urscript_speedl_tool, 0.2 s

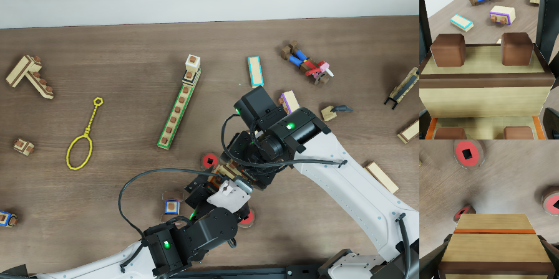R 59 729 202, -37 93 -5, 78 28 -56, 63. L 37 756 184, 38 49 79, 78 29 -56, 84. Camera 896, 0 94 35, 100 0 0

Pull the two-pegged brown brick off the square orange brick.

speedl(in_tool([0.000, 0.000, 0.000, 0.00, 0.00, 0.00]), a=5) # right
rq_move(194) # right
speedl(in_tool([0.001, -0.001, -0.002, 0.00, 0.00, 0.00]), a=5) # left
rq_move(140) # left
